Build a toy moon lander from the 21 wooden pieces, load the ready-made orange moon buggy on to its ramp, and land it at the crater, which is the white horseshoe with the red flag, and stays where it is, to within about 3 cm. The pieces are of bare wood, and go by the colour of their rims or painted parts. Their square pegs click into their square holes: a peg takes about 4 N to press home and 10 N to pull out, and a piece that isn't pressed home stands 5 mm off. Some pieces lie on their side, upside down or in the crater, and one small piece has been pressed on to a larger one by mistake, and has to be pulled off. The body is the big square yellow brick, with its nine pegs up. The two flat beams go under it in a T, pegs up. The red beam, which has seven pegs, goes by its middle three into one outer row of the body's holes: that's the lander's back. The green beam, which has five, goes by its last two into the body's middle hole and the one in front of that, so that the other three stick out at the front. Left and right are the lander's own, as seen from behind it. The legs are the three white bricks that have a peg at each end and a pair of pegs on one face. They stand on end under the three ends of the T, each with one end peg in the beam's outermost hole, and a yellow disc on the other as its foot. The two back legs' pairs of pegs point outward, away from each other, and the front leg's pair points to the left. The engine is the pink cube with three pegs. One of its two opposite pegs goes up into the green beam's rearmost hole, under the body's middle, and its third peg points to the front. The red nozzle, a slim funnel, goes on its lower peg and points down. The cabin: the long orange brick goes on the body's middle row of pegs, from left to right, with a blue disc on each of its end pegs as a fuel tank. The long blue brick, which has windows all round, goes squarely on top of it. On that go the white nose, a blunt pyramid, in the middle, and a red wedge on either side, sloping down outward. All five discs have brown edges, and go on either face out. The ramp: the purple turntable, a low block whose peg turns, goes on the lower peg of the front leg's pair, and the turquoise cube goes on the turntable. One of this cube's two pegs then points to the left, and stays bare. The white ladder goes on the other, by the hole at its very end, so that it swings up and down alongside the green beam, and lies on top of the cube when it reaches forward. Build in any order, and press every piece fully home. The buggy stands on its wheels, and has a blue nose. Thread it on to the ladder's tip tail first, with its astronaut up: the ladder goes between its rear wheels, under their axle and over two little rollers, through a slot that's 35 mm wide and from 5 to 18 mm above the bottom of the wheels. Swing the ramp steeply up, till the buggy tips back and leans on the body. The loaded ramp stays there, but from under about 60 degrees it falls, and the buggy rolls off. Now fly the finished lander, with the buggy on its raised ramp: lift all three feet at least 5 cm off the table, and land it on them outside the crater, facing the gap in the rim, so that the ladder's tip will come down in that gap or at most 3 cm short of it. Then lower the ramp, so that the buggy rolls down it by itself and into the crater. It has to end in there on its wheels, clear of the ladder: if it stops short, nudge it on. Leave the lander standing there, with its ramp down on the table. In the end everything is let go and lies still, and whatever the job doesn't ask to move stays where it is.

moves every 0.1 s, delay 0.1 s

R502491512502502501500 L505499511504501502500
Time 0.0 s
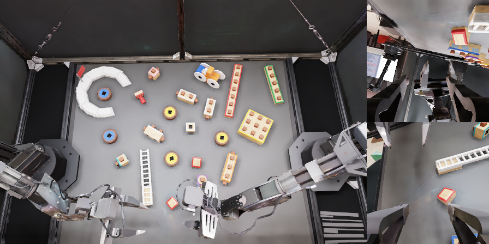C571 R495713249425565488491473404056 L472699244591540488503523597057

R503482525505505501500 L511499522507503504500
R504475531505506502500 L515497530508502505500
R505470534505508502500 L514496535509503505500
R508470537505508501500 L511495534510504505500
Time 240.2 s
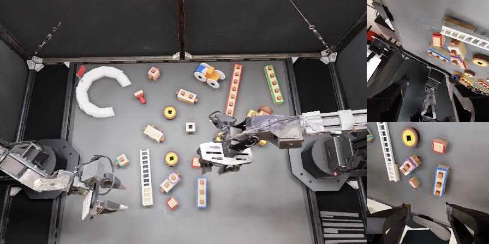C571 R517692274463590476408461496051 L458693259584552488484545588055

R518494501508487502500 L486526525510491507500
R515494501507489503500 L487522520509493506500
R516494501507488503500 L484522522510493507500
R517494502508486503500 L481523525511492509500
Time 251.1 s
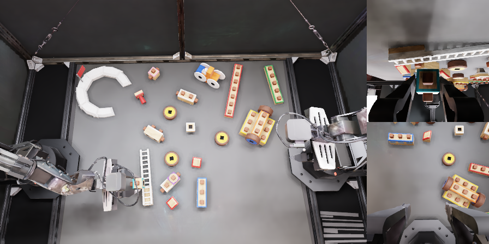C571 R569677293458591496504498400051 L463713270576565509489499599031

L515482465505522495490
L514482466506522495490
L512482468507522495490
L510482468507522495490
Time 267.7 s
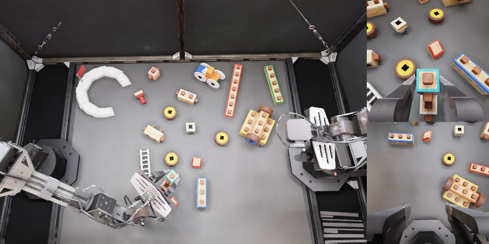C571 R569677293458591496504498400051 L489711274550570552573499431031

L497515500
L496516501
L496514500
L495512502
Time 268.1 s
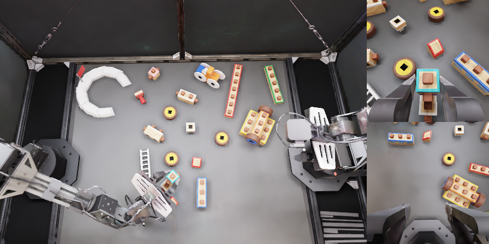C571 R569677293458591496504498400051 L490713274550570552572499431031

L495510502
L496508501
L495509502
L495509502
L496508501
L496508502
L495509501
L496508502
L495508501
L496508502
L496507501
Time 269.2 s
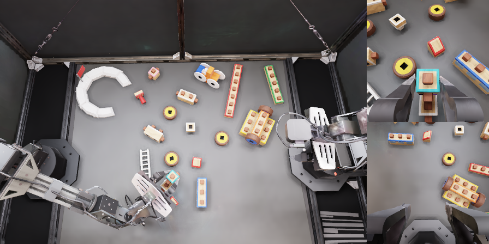C571 R569677293458591496504498400051 L489714274549570552572500431031

L496507501
L496506501
L496506501
L496506500
L496506501
L496507501
L496508502
L496509502
L497509502
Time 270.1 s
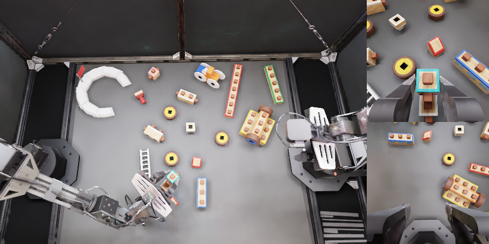C571 R569677293458591496504498400051 L489714274550569552572500431031

L496511502
L495511502500498502490
L493512501499498503490
L493512501499498504490
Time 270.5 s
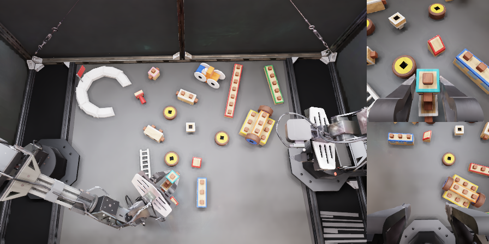C571 R569677293458591496504498400051 L489715274550569552573500431031

L490514500498497504490
L489516499497497505490
L489515499497497505490
L491514499498498504490
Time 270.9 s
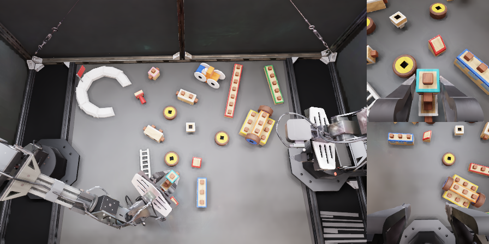C571 R569677293458591496504498400051 L489715275549570552573499432031

L490515498498499504490
L490515499499499504490
L490514500499499505490
L490515499499499505490
L490515499499498504490
L490514498499499504490
L490515499499499504490
L490514499499499504490
L490514499499499505490
L490515498499499504490
L490515499499499505490
L490515499499499505490
L491514499499499504490
L491513498498499504490
L490514499499499504490
R488504509502504502500 L490515499499499504490
R476507518504508504500 L490515499499499504490
R472510522505509504500 L490515499499499505490
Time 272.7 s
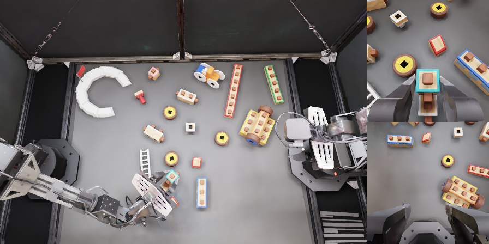C571 R566678294456590498502499400051 L489715275549570552574499433031

R471512524506509505500 L490515499499499505522
R470512525506509506500 L490514498499499504521
R469512526507508507500 L491513499499499504518
R469512528507508507500 L496505499
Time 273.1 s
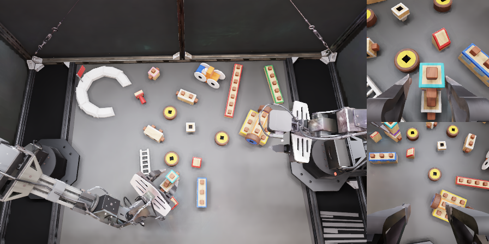C571 R555680302450586509492506400051 L487718275546572552575500434049

R470512528507507507500 L498503499
R471513529507506506500 L498503500
R471513528507505507500 L499493496501501500500
R471514529507504508500 L499481493501501498500
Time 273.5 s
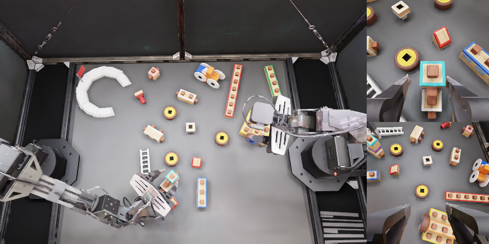C571 R544684311444580519484512402051 L487719274545573552575500434051

R472513528507503508500 L501472489501502496500
R473515528506503508500 L500467488500501496500
R472516527506501508500 L498466491499499497500
R475517526506500508500 L496467491498499497500
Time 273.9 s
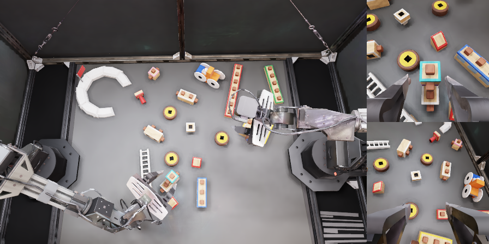C571 R533689320437573527480518404051 L485712272547571552574500433051

R474519524505499509500 L496469497497496497500
R475521522504497509500 L495471502496494497500
R477519519503496508500 L496474505495494497500
R479524514501494509500 L493479507494492496500
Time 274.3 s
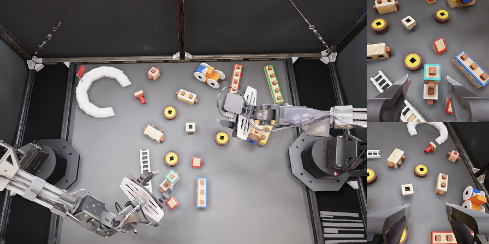C571 R522696328429565529481521404051 L483703271546571552577496437051

R480528512500493509500 L491482512492489496500
R484523507499494508500 L492487512494490497500
R488526501496492508500 L490488514492488496500
R488529496493489510500 L488488515490486494500
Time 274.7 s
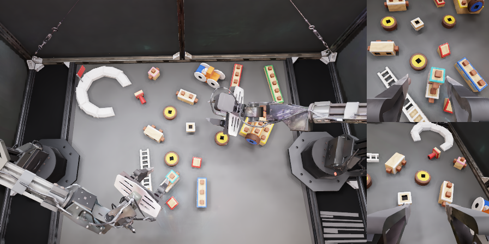C571 R514705331422558522486519403051 L480697274544573551583489445051

R493522496495491507500 L490491513493489496500
R497521491493491507500 L489492513493488496500
R498524484489490508500 L487491514491485495500
R490524485489491508500 L484490516488483494500
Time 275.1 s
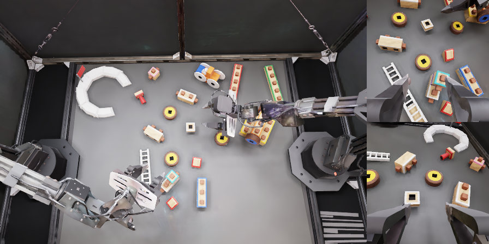C571 R511715328415553507497510400051 L477694277542576550588479459051

R482519489491493508500 L484490516488482494500
R485508493495496505500 L483491515488482494500
R490497498499498504500 L483491515488482494500
R497494500 L482493513488483494500
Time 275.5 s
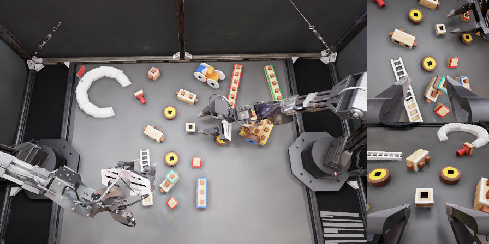C571 R507723324412548496504499400051 L472690281538579548592467481051

R497492500 L482493513488482494500
R498493501 L482493511488482494500
R498492501 L482493511488482495500
R498493499 L481494511489482495500
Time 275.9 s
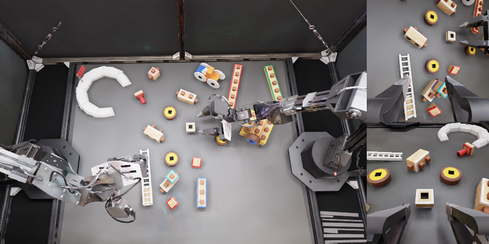C571 R507723323412548495505499400051 L466687285535583544591458506051

R498493501 L481495510489482495500
R498493500 L482495509488482495500
R499494501 L482495508488483495500
R498493500 L481496507488482495500
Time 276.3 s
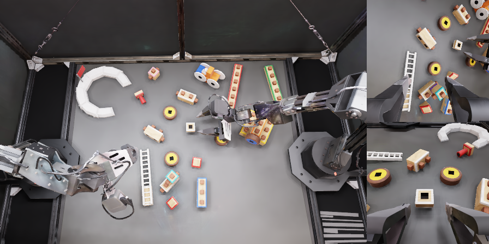C571 R507723324412548495505499400051 L459684287533586539584454530051

R498493501 L481497506488482495500
R498493500 L481497504488482496500
R499494500 L482496504488483496500
R498494500 L482497503487483496500
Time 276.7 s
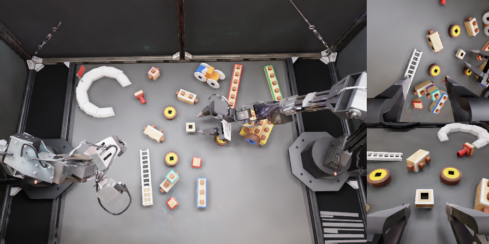C571 R507723324412548495505499400051 L453681289532589533572454553051

R499493501 L482498502487482496500
R499493500 L482498502487482496500
R498493500 L482497500488483496500
R499494499 L482498499487483496500
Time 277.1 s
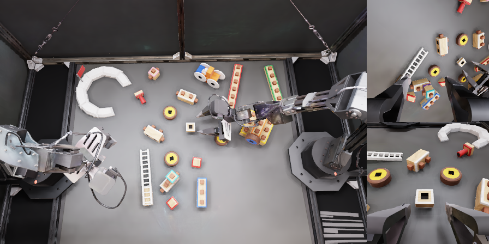C571 R507723323412548495505499400051 L447679289532591526556459572051

R498493501 L483497498487483496500
R498493501 L483498498487483497500
R499494500 L484498498487483497500
R499493500 L483499496487483497500
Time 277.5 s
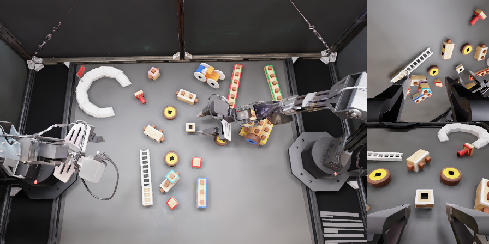C571 R507723324412548495505499400051 L440676289533592519537469587051

R498493500 L484499495487483497500
R498493500 L485499495487483497500
R498493500 L485500496488485498500
R499493501 L491501496491490499500
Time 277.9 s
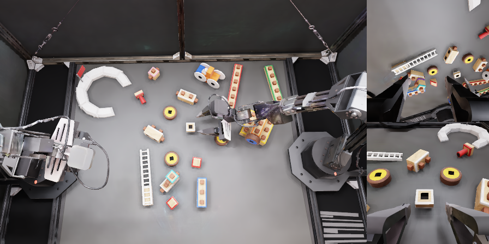C571 R507723324412548495505499400051 L434675288536593512517481597051

R498493501 L493501496492491499500
R499495500 L494501497493491500500
R499493501 L494501497493491500500
R499494500 L495502498494494501500
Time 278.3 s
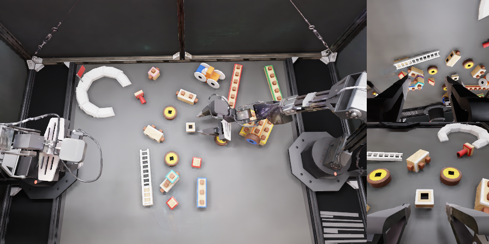C571 R507723324412548495505499400051 L431674286538592507506490599051

R499494500 L496501497494494500500
R499495500 L496501497494493500500
R499493501 L495502496494493500500
R499494501 L497503497496495501500
